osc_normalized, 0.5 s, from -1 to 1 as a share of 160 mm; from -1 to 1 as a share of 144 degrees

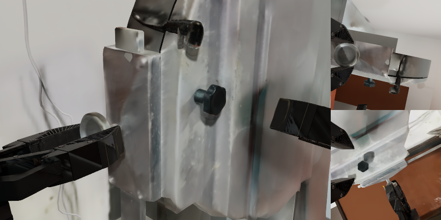R 348 -168 556, 100 -1 0, 1 89 45, 56. L 504 -79 521, -2 -100 0, -98 2 20, 44. Camera 188 157 695, 65 -68 -35, -72 -69 0

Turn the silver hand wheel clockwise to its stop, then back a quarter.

[0.000, 0.000, 0.000, 0.000, 0.000, 0.000, -0.03, -0.006, -0.004, -0.031, -0.004, -0.257, -0.004, 0.41]
